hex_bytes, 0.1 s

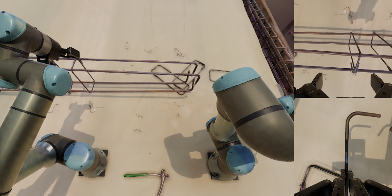R 663 863 329, 0 100 0, -93 0 -36, 7. L -363 539 512, 2 88 48, -100 2 0, 87. Camera 956, -2 87 49, 100 2 0

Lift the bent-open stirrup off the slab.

7D98017DF800800800FFF800800800800800800017
